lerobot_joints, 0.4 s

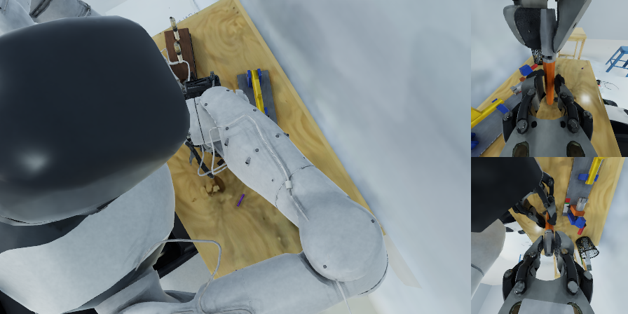R joints 19 -81 -29 -113 13 27 61, 245 -3 183, 2 -2 -100, 96 -28 2, 20. L joints 67 -48 -13 -86 71 -11 42, 245 3 119, 26 -97 -1, -97 -26 -1, 18. Camera 155 -197 1359, 8 14 -99, 86 -51 0
{"right_j1.pos": 19.3, "right_j2.pos": -81.1, "right_j3.pos": -29.2, "right_j4.pos": -113.3, "right_j5.pos": 12.6, "right_j6.pos": 26.7, "right_j7.pos": 61.1, "right_grip.pos": 17, "left_j1.pos": 66.9, "left_j2.pos": -48.3, "left_j3.pos": -12.7, "left_j4.pos": -85.5, "left_j5.pos": 70.8, "left_j6.pos": -10.8, "left_j7.pos": 41.6, "left_grip.pos": 15}

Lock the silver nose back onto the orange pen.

{"right_j1.pos": 16.1, "right_j2.pos": -78.3, "right_j3.pos": -25.7, "right_j4.pos": -113.9, "right_j5.pos": 16.8, "right_j6.pos": 39.3, "right_j7.pos": 60.5, "right_grip.pos": 0, "left_j1.pos": 66.9, "left_j2.pos": -48.3, "left_j3.pos": -12.6, "left_j4.pos": -85.7, "left_j5.pos": 70.8, "left_j6.pos": -10.9, "left_j7.pos": 41.7, "left_grip.pos": 0}
